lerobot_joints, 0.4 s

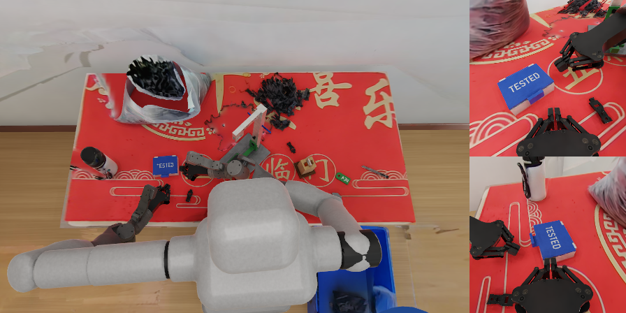R joints 27 8 -67 -78 20 17 16, 340 241 60, 21 88 -43, 97 -22 1, 3. L joints 11 87 64 -108 -52 -39 11, 278 300 34, 77 -45 -46, -50 -86 1, 3. Camera 0 44 1200, 32 -1 -95, -5 -100 0
{"right_j1.pos": 26.6, "right_j2.pos": 8.4, "right_j3.pos": -67.1, "right_j4.pos": -78.0, "right_j5.pos": 20.0, "right_j6.pos": 17.1, "right_j7.pos": 16.0, "right_grip.pos": 4, "left_j1.pos": 11.3, "left_j2.pos": 87.3, "left_j3.pos": 63.7, "left_j4.pos": -107.8, "left_j5.pos": -51.8, "left_j6.pos": -38.6, "left_j7.pos": 11.0, "left_grip.pos": 4}

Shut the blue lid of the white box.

{"right_j1.pos": 26.7, "right_j2.pos": 8.2, "right_j3.pos": -67.1, "right_j4.pos": -77.7, "right_j5.pos": 20.1, "right_j6.pos": 16.7, "right_j7.pos": 16.1, "right_grip.pos": 4, "left_j1.pos": 11.5, "left_j2.pos": 86.4, "left_j3.pos": 63.9, "left_j4.pos": -106.7, "left_j5.pos": -52.3, "left_j6.pos": -39.8, "left_j7.pos": 12.2, "left_grip.pos": 4}
